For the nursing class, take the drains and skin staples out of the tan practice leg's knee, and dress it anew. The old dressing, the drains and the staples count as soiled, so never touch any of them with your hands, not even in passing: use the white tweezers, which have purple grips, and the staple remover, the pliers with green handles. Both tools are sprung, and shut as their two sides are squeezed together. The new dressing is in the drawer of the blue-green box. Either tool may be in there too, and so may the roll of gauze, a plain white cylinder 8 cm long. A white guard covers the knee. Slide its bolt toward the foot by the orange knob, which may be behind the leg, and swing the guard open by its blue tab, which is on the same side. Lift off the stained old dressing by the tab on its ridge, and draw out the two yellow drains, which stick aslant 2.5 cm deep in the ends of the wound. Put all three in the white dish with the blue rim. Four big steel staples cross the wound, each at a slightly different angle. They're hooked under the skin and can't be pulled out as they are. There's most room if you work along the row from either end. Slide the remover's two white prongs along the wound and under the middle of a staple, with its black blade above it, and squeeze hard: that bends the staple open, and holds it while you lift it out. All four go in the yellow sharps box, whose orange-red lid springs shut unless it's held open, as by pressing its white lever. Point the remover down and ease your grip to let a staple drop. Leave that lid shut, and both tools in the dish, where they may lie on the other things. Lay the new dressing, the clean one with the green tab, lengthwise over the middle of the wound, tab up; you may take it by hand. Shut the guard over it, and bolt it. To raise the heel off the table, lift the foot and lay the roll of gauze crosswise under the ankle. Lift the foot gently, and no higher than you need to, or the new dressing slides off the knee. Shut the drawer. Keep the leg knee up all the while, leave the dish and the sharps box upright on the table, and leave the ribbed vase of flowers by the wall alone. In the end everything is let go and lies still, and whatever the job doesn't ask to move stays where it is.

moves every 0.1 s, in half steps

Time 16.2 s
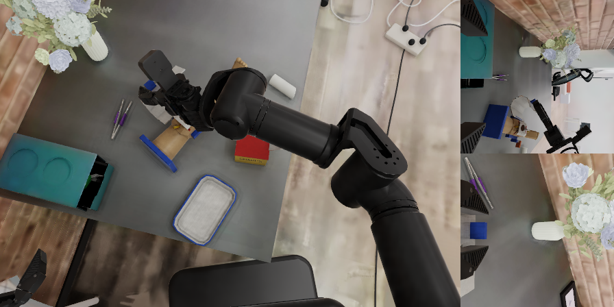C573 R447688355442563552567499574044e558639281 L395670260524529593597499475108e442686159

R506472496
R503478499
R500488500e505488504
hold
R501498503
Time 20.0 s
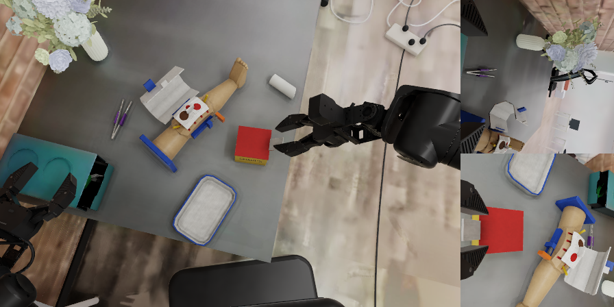C573 R530697320436577509513500599044e630613258 L401684304532528591594479473108e429692185

L568558640479510498500e461496594
L572562631477510504500e462488593
L568564617476508512500e464482587
L559572598474506518500e467478579
L544568579475504520500e469474574
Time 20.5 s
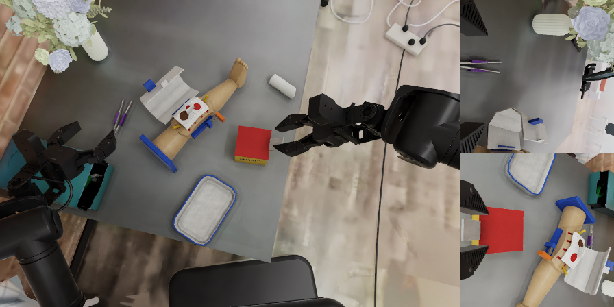C573 R530697320436577509513500599044e630613258 L416701333532549581595482473108e421689205

L529566565475502525500e472472566
L514560548477502525500e476472557
L503550536482500525500e479474548
L492540525485498522500e484478537
L492530516489500517500e487482527
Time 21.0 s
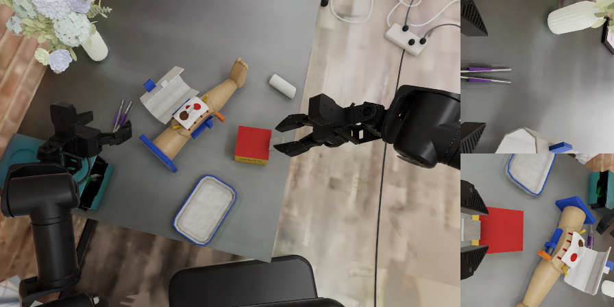C573 R530697320436577509513500599044e630613258 L417714343521566572597496475108e415683217

L492518510494500510500e492490516
L497508503e497496507
hold
hold
hold
hold
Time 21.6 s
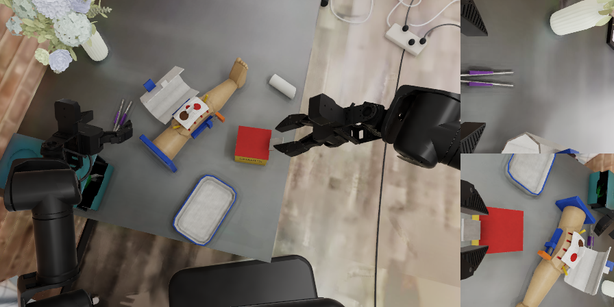C573 R530697320436577509513500599044e630613258 L416716344518569570597500476108e415682219

L499506502499500502460
L500512504500500500460
L502518505500500500460
L502518505500500500460
L504520506498500499472
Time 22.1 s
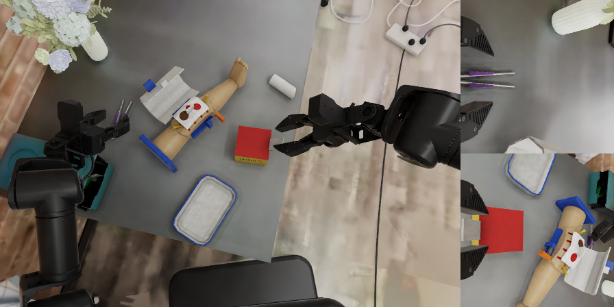C573 R530697320436577509513500599044e630613258 L416719345517570570597500476058e415682219

L502520505498500499482
L504518506500500500492
L504518506
L504514506
L503512503
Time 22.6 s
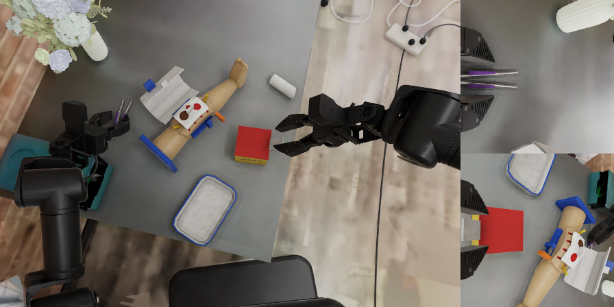C573 R530697320436577509513500599044e630613258 L417723346517570570597500476045e416682220

L502510505
L503508503501500498475
L502504501500500500475
L502500501500500500480
L502500501500500500492
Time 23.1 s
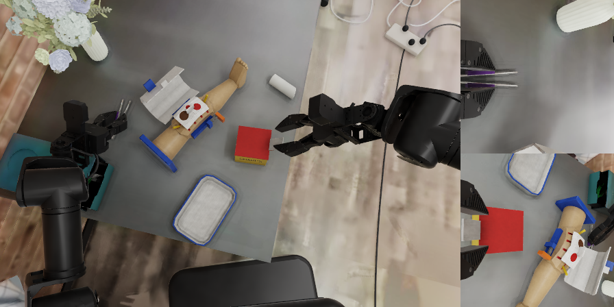C573 R530697320436577509513500599044e630613258 L417724347517570570597500476023e417683220

hold
hold
hold
L503490499
L501478498
L499468502
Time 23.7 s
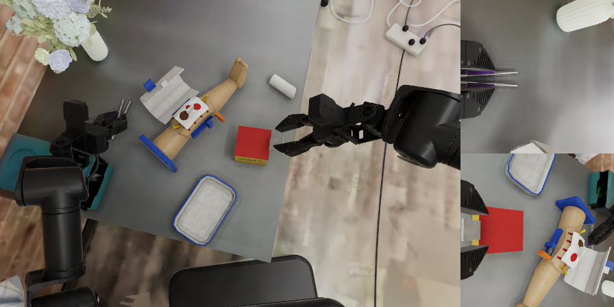C573 R530697320436577509513500599044e630613258 L417723346517570569597500476023e416682220

L499462504
L499472502
L499484502
L499494502
L499496502
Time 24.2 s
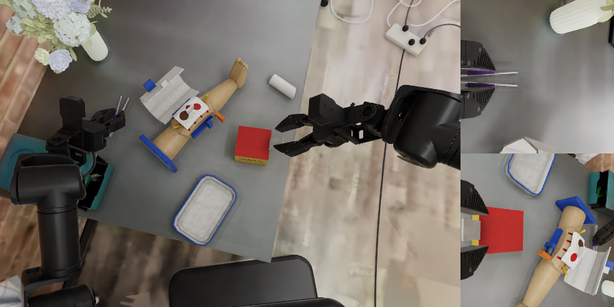C573 R530697320436577509513500599044e630613258 L417718347517570570597501476023e415681222

L498496499
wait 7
L505490504500502500500e492492505
L515470506497508501500e475474516
L523452507494512504500e456454524
L523446500491512507500e449442527
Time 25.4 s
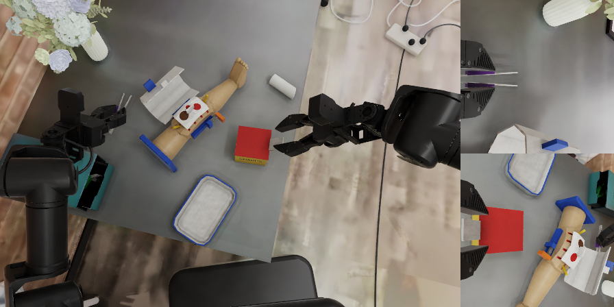C573 R530697320436577509513500599044e630613258 L420713347521571567596499471023e410677223

L514456491490510509500e453444521
L506474490493508508500e470462512
L502490494496504505500e487484506
hold
hold
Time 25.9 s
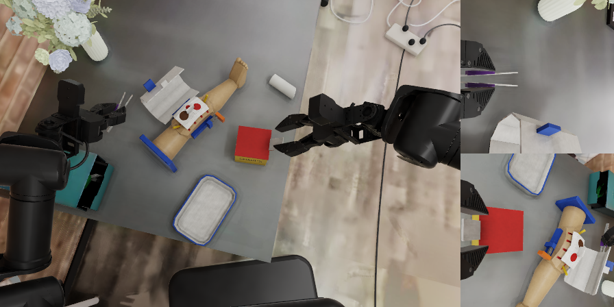C573 R530697320436577509513500599044e630613258 L422707345521576562594502466023e404668227

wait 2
L505494504e499496504
L519480512499506502500e493480517
L531460519499514502500e484460530
L537444521499518504500e478440539
L530436518497518507500e473424541
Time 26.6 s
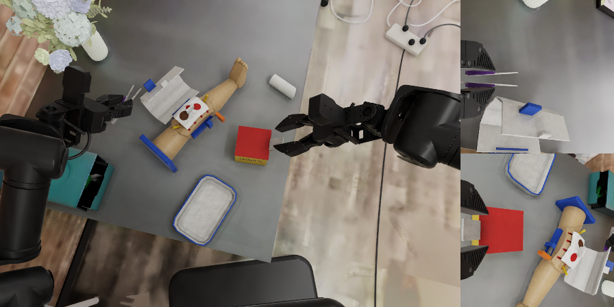C573 R530697320436577509513500599044e630613258 L429699348526577558590502456023e401659232

L513432511495514509500e473412537
L490434503492510510500e472406528
L472438495492504510500e472406517
L459444489491500507500e474416505
L454454486492496505500e479430498
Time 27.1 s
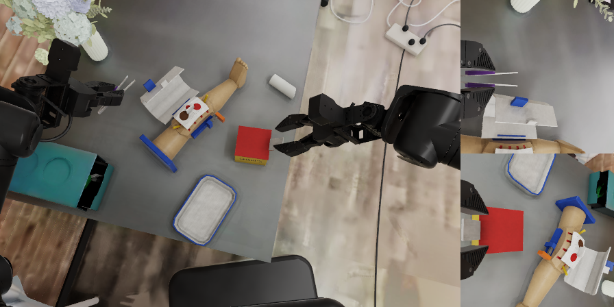C573 R530697320436577509513500599044e630613258 L427685346526582551587504450023e394639237

L459464489495494502500e483446493
L471478493e490468494
L484492498e497488497
L496498500
hold
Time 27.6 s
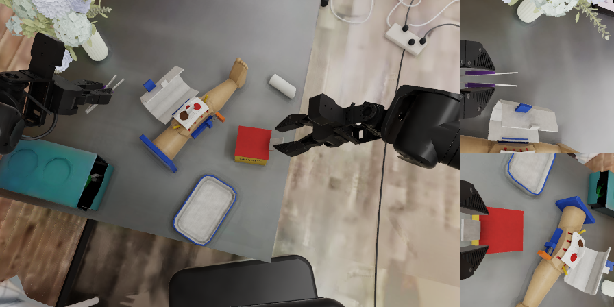C573 R530697320436577509513500599044e630613258 L422680344524584549588503452023e392632236

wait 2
L506502502498502499500e502498505
L531502503498506499500e506492511
L563502503498510499500e512486520
L592502501496516499500e517480528
L609502495494522498500e521472534
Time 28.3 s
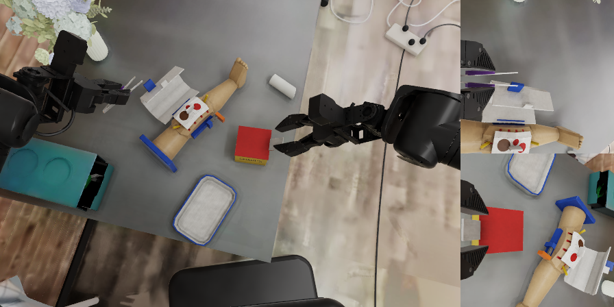C573 R530697320436577509513500599044e630613258 L436680344530584544583500444023e395628240

L614504488494522500500e524462537
L608506482492520503500e527454536
L599508476491518507500e529446535
L584510472490516509500e531442531
L560510472491512512500e529440524
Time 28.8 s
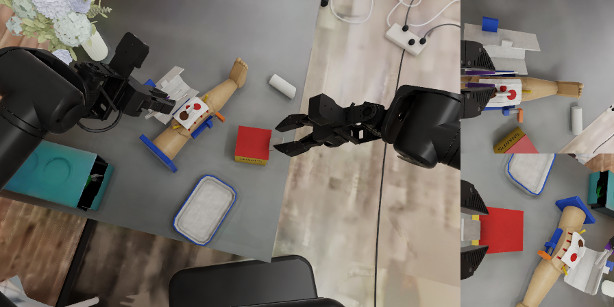C573 R530697320436577509513500599044e630613258 L461682339534588533574496432023e401618248

L538510474491506512500e528438517
L520508476493502512500e525440512
L504508480493498512500e523446507
L495506485495498513500e520454504
L491504490496498509500e516466502
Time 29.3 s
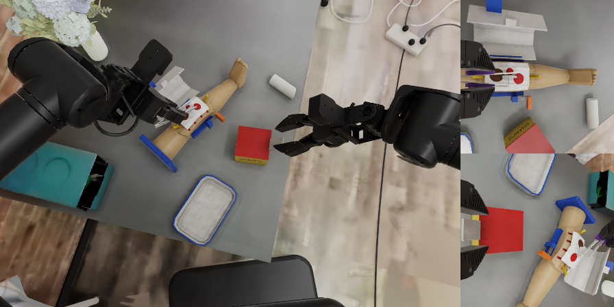C573 R530697320436577509513500599044e630613258 L467684332526593526573498432023e407604251

L491500496498498506500e509478499
L494500500e504492500
hold
hold
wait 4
L500510500
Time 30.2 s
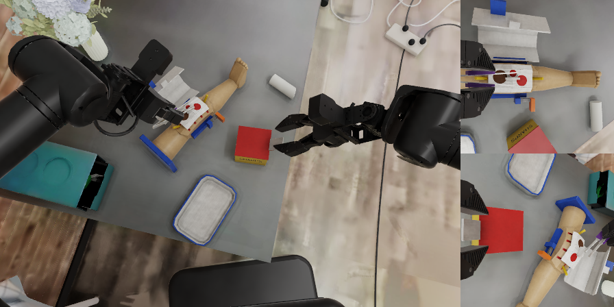C573 R530697320436577509513500599044e630613258 L466684332524594525573500432023e408602251

L496518499502498501500
L497514497
L500510496
L501510498
L499512497
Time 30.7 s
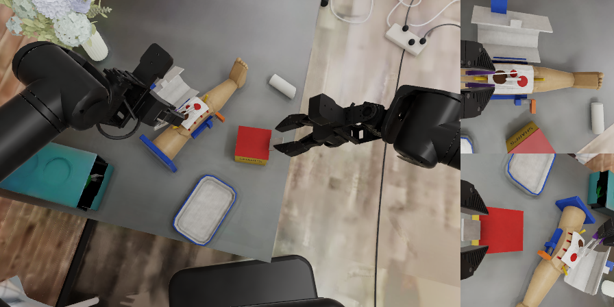C573 R530697320436577509513500599044e630613258 L465687332524594526574500433023e407603251

L499514497
L496510499500500500477
L496506499500500500477
L498502499500500500484
L499502497499500502485
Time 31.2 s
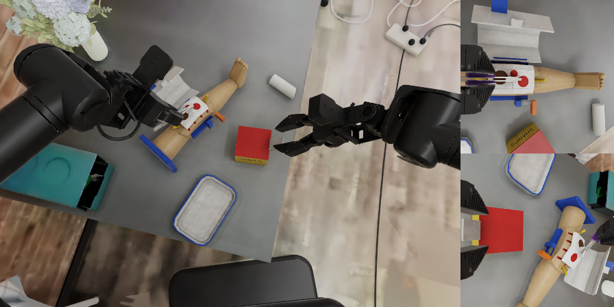C573 R530697320436577509513500599044e630613258 L465688332524593527574500433015e407604251

L499502497499500502485
L501502498498502499485
L501492498
L498480499
L497470501
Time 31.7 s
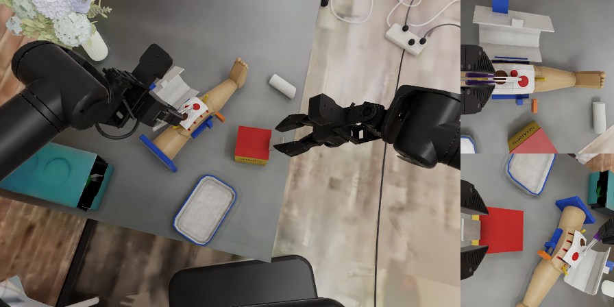C573 R530697320436577509513500599044e630613258 L465686331524594525574500432015e407603251

L499466502
L501466503
L502478501
L502490501
hold
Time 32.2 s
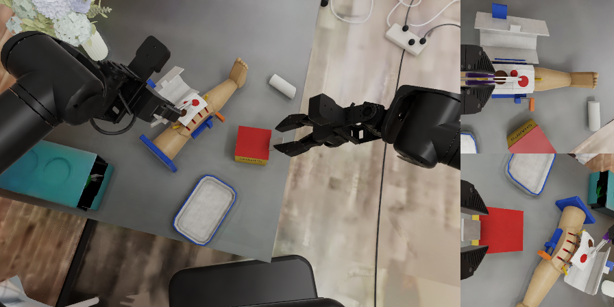C573 R530697320436577509513500599044e630613258 L465681332524594526574500432015e408600251

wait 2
L503500503502502501490e500498500
L511502511506508500490e502498501
L522504519513516501490e504494501
L534508517514526501490e507492503
L545510511516538502490e509490504
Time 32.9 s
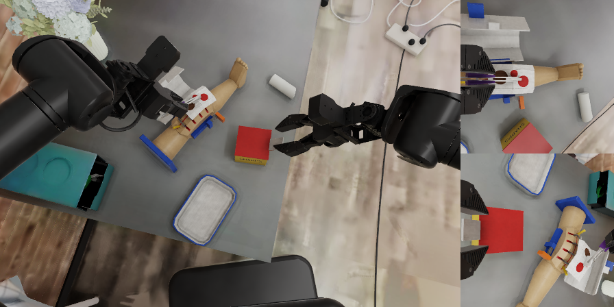C573 R530697320436577509513500599044e630613258 L471681336528591531563507423015e409599251

L555514498516548502490e509488504
L560522474513558505490e512486502
L560530446510566508490e512484502
L553538420503572510490e512484502
L537546394497576514490e512484502
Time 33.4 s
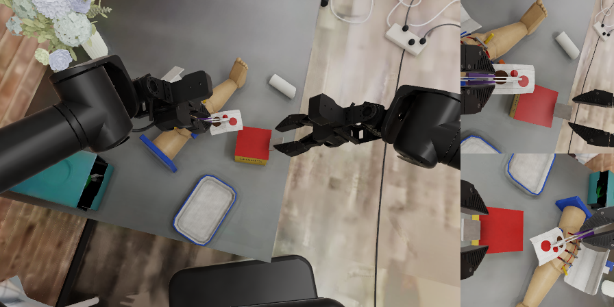C573 R530697320436577509513500599044e630613258 L486687325539590519510517402015e412595252

L515552379491576518490e512484502
L494552371488572519490e511486500
L477546377486562520490e509486499
L467538393485552518490e507488498
L468526417488540515490e504492500
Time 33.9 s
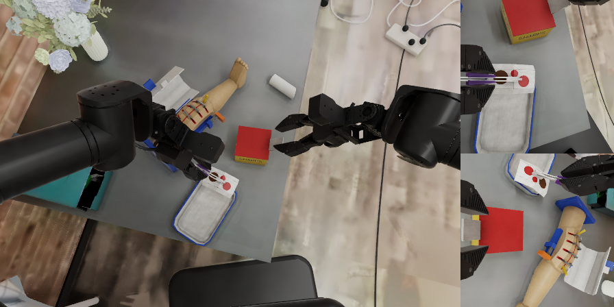C573 R530697320436577509513500599044e630613258 L484696298528596491456505410015e414592252

L475516449492524510490e501496498
L489508479497510503490e501498498
L496504494
hold
hold
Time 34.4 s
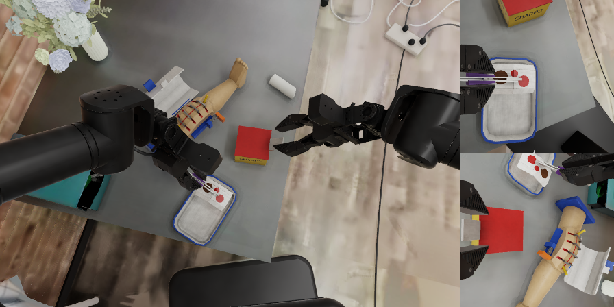C573 R530697320436577509513500599044e630613258 L480698291523596486447500415015e414592252

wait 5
L499512502
L498524506
L496526505
L497524503
L499524502
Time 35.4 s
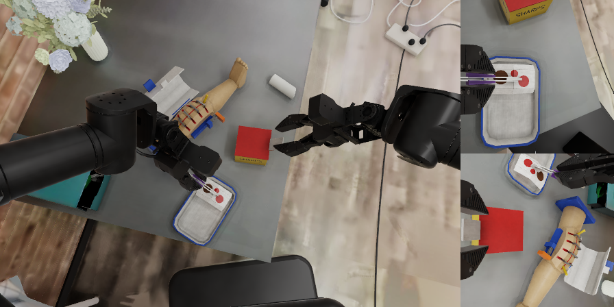C573 R530697320436577509513500599044e630613258 L480703292523596486447500415015e415594254

L498524499
L497522501
L499520502
L499516502
L500514500
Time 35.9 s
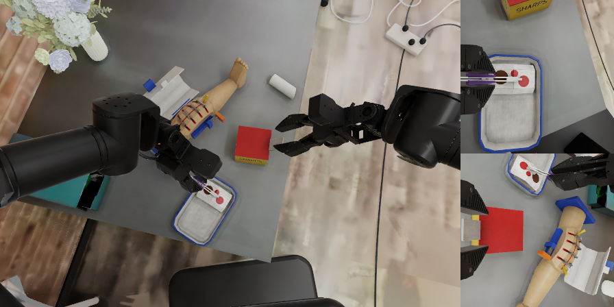C573 R530697320436577509513500599044e630613258 L480708292523596486447500415015e416596255

L499512502
L497508501500500500514
L497504501500500500506
hold
hold
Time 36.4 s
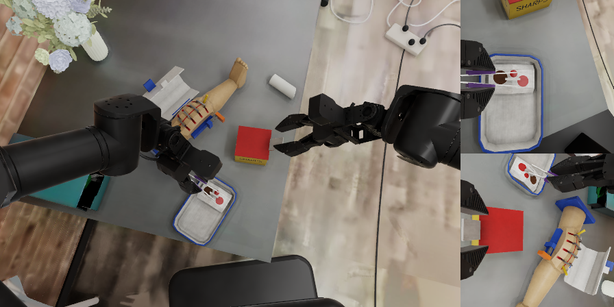C573 R530697320436577509513500599044e630613258 L480709292523596486446500416023e416597256

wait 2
L499496502
L500492500
L500480500
L500470500
L502466501
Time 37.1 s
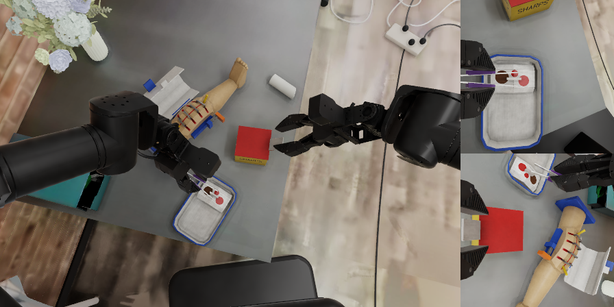C573 R530697320436577509513500599044e630613258 L480706292523596486447500415023e415596255

L504472501
L503484499
L503494499
hold
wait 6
L501498503501496498500e499498497
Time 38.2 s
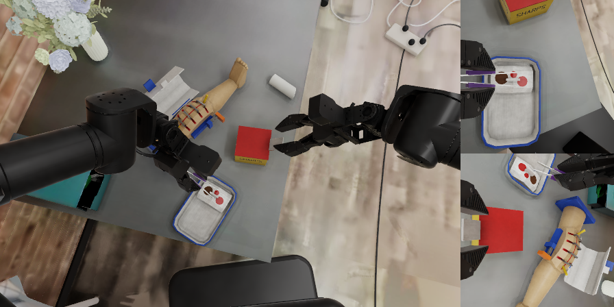C573 R530697320436577509513500599044e630613258 L480703292523596486447500415023e415594254

L504494512501488496500e497496497
L505490526502476494500e494494493
L504486538504466491500e493490491
L499480551504456489500e492486486
L489478560504448491500e491484484
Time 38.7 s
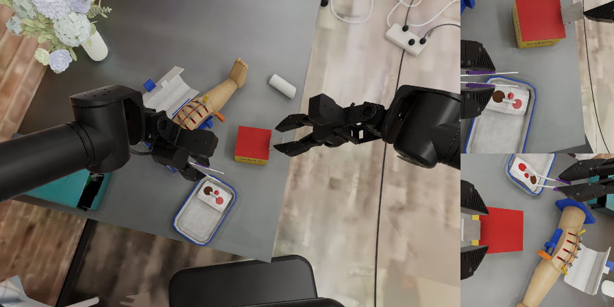C573 R530697320436577509513500599044e630613258 L482699299533594494469505405023e414592252

L478476569504442491500e489484483
L466474571503438493500e490482481
L452476569502436494500e489480479
L444476562501438496500e489482479
L435480552501438498500e487482478
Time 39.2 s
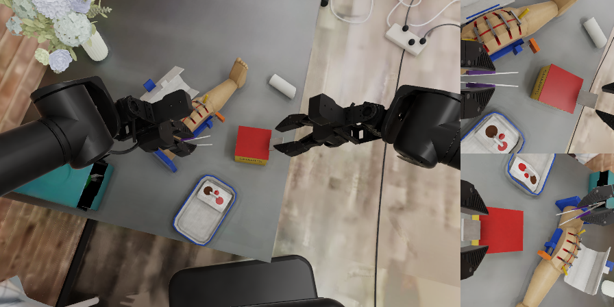C573 R530697320436577509513500599044e630613258 L474693316537592515524506403023e411588247

L433484540498442499500e489482479
L432488525496446500500e491484479
L434490515493452502500e490486481
L442490505493460502500e492488482
L454492503495468502500e493490484
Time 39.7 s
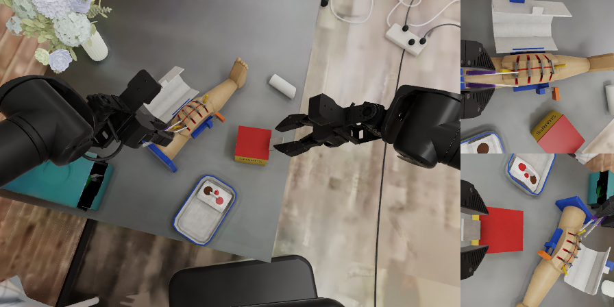C573 R530697320436577509513500599044e630613258 L459690321527593526567501426023e409584242

L466496500495476502500e494494489
L477498500497486501500e497496492
L489498502e498498495
L493500502
hold
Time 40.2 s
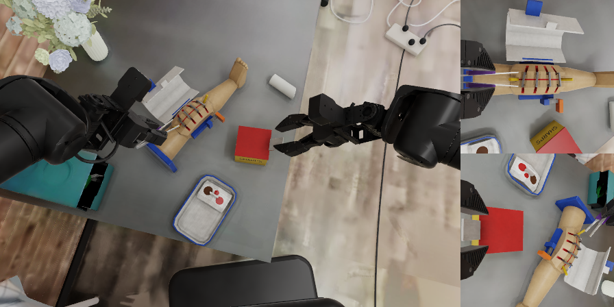C573 R530697320436577509513500599044e630613258 L455690321524593526573500432023e408583241

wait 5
L499512497
L498522493
L499520491
L500514496
L500510500
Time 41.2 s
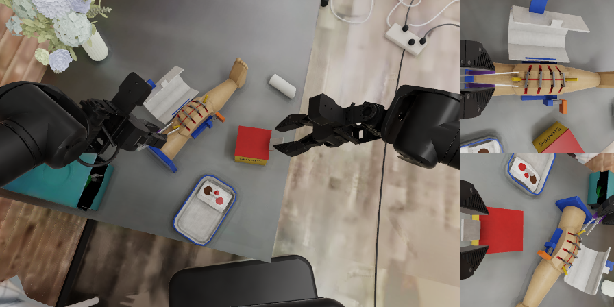C573 R530697320436577509513500599044e630613258 L455692320524593527573501432023e408584241

L500512500
L500512500
L500508500498500499477
L500504500498500499477
L499502502500500500483
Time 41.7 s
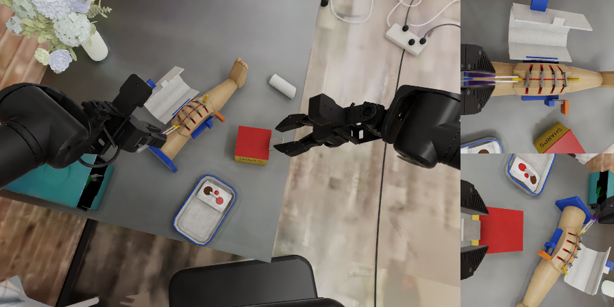C573 R530697320436577509513500599044e630613258 L455694320524593526573500432016e408585242

L500502500500500500484
L500502500500500500484
L500502500500500500484
L497496497
L495492496
L490484492
L490478487
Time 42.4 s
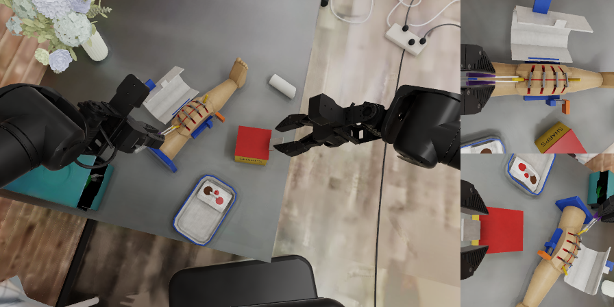C573 R530697320436577509513500599044e630613258 L454693319524593526573500432016e407585240

L488474487
L488474487
L492484493
L498482495
L498476495
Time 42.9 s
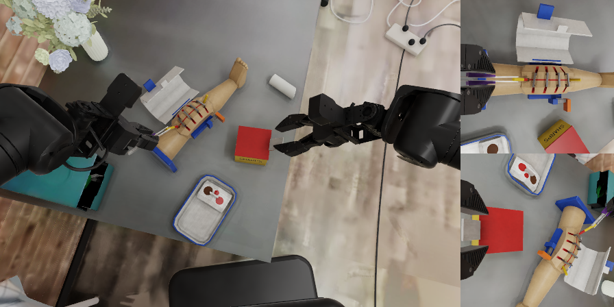C573 R530697320436577509513500599044e630613258 L451687317524594526573500432016e405582236

L499474497
L502476494
L504474491
L504474491
L504484495
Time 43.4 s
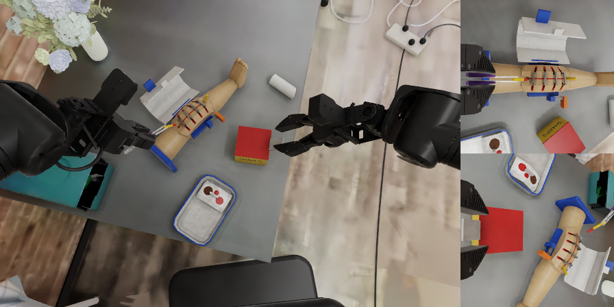C573 R530697320436577509513500599044e630613258 L451682315524594526573501432016e405580233

L503494497
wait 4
Le500500500
L501504496502506501490e498502499
L502512494504514501490e493508497
L502520488504522500490e487512495
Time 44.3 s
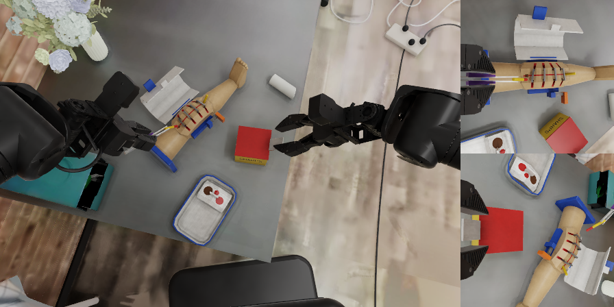C573 R530697320436577509513500599044e630613258 L452682315524593527570502429016e404580232

L505526481504528500490e483516493
L508532469503534499490e481520493
L514534458503540499490e479522492
L517538446502544501490e478524491
L521540435500546500490e476526489
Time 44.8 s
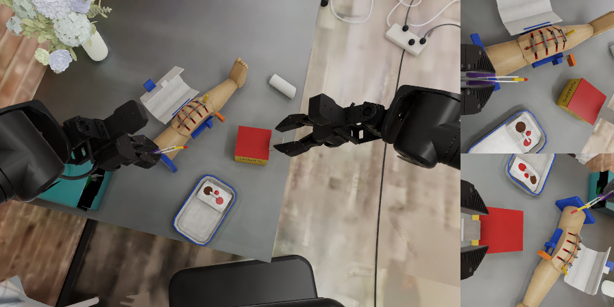C573 R530697320436577509513500599044e630613258 L454688307532592521542506410016e399585230

L521540424498548499490e476528489
L518540415496552500490e477528487
L516538410496552500490e479526488
L511536410496548500490e481524488
L506534412495544502490e483522489
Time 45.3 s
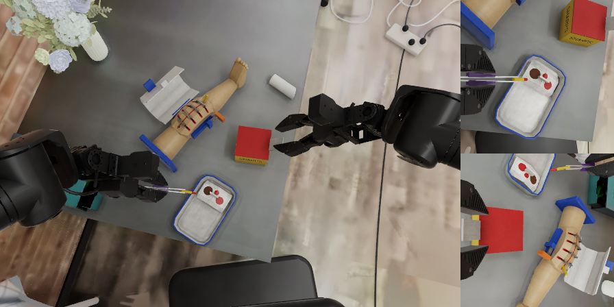C573 R530697320436577509513500599044e630613258 L458698284537593501494504400016e393592226

L501528421495540502490e487520490
L500522434495534502490e488516491
L498518450495524502490e491514495
L499510470497514501490e495508496
L499504487e499502497
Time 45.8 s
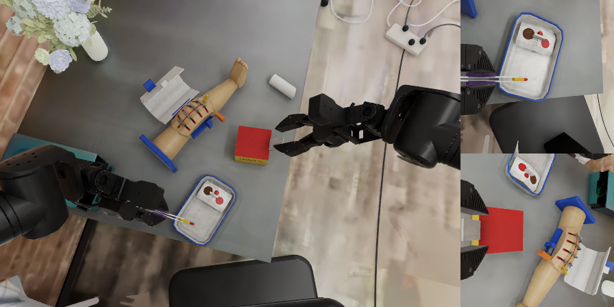C573 R530697320436577509513500599044e630613258 L458702272534594491471501404016e391595225

L500502496
hold
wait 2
L500514500
L499526502
L498530506
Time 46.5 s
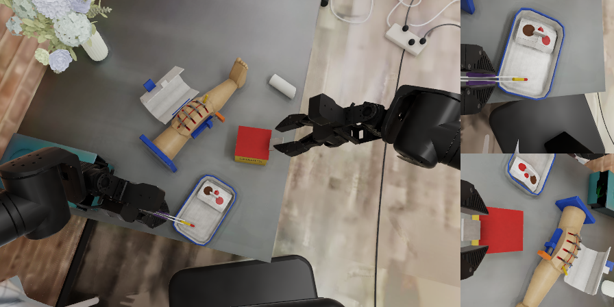C573 R530697320436577509513500599044e630613258 L458705271534594490471500404016e391596226

L497530507e491534507
L498518506e487534499
L502510501
L500508504
L499506502501500498514
